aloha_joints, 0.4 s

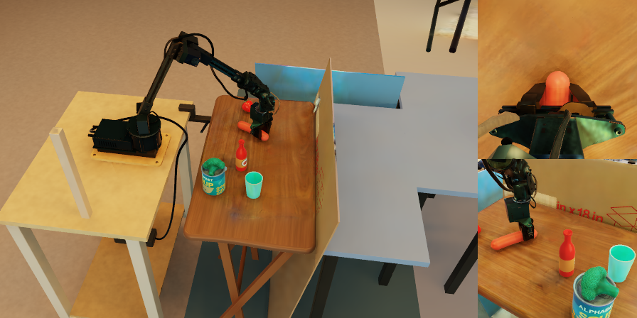R joints 16 26 11 0 52 -129, 340 96 20, 0 0 -100, -58 -81 0, 24. Camera 412 -977 974, -9 70 -71, 99 13 0
[0.282, 0.461, 0.192, 0.003, 0.915, -2.253, 0.48]

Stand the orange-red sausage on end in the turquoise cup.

[0.283, 0.337, 0.150, 0.000, 1.076, -2.252, 0.00]
